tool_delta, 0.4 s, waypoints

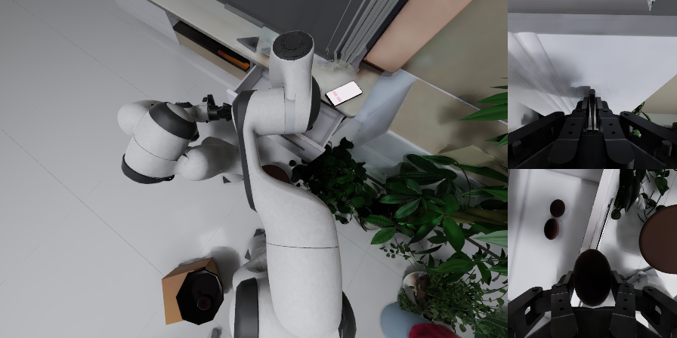R 122 531 326, 16 97 16, -30 20 -93, 42. L -69 724 480, 100 3 7, 3 -100 3, 8. Camera 825, 1 97 23, 100 -1 0

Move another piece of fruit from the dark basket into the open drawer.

R476376580505499531501 L495499502500498500492
